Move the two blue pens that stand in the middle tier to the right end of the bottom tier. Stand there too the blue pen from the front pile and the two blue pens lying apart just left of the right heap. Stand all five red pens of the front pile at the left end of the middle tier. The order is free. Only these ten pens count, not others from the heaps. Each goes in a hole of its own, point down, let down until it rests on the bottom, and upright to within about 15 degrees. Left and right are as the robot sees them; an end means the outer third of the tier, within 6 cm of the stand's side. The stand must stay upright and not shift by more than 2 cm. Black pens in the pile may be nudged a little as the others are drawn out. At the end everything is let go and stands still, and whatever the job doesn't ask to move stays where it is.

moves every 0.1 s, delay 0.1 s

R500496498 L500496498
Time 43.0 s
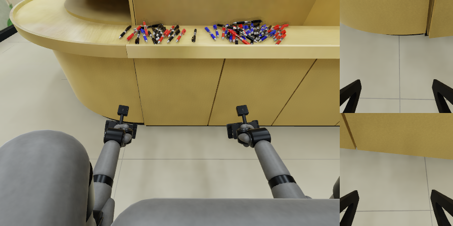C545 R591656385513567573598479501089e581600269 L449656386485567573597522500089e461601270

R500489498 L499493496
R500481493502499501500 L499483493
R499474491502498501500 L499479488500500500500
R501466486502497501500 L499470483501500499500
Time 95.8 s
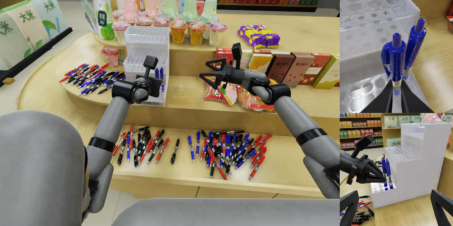C546 R533585389408500539539501592089e593584280 L489608397536548580591501459010e452595278

L500500500500500500506
L499499500
hold
hold
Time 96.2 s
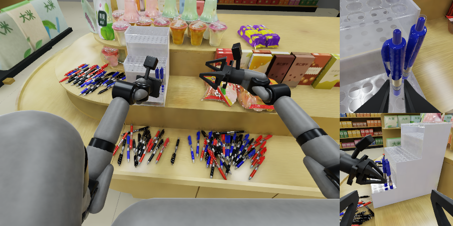C546 R533585389408500539539501592089e593584280 L489609397536548580591501459017e452595277

L499499497
L498499495
L494498488499500500500
L491497482
L484498475496499501500
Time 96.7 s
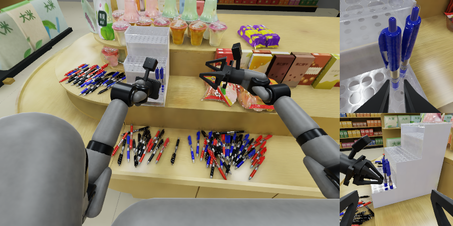C546 R533585389408500539539501592089e593584280 L488608393536549580591501458017e450596274

L480501470493499502500
L483499477495500502500
L482501479495500503507
L480504474492500503507
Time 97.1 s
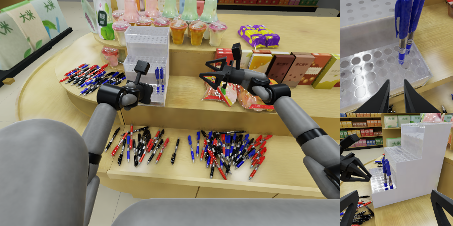C546 R533585389408500539539501592089e593584280 L480609383533556576591501459020e445597269

L476504472492499503500
L487502483495500502500
L487507484495500502500
L481511480493500502500
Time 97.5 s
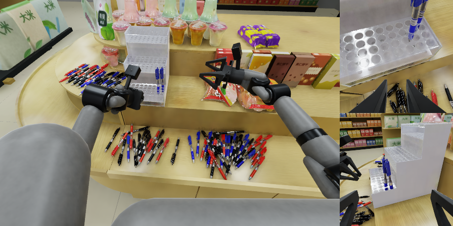C546 R533585389408500539539501592089e593584280 L473610376530563571592501460024e440596265

L474515476491500503500
L485510485494500502500
L486511487495500502500
L481516486493500502500e483488491
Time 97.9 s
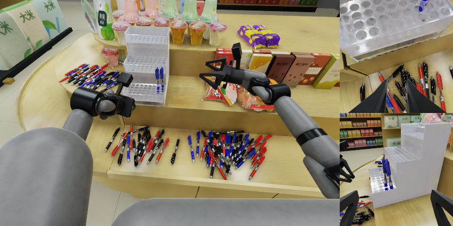C546 R533585389408500539539501592089e593584280 L465616369527571565592501461024e436595261

L475522482491499503500e480485490
L480514489495499504500
L482516492495499504500
L481522491493499503500
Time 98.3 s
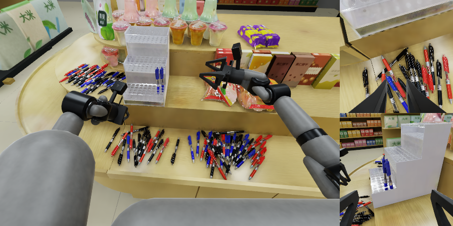C546 R533585389408500539539501592089e593584280 L456623364524578558592501461024e430591258

L476527489492499503500
L486517492495500502500
L487519494495500503500
L486526495494500503500
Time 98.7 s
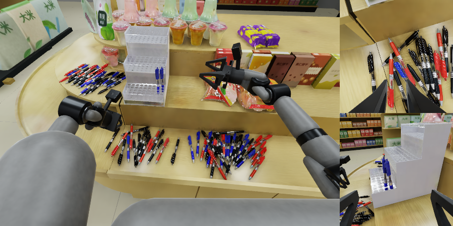C546 R533585389408500539539501592089e593584280 L450632360521584551592500462024e427588257

L482528494493499503500
L489512499497499502500
L494507503499500502500
L496512502499500502500
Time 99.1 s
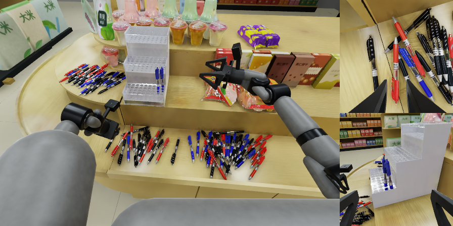C546 R533585389408500539539501592089e593584280 L445642358518588544593500463024e426587257

L495515500498500501500
L496511501498500500500e499496504
L498505502
L499501504
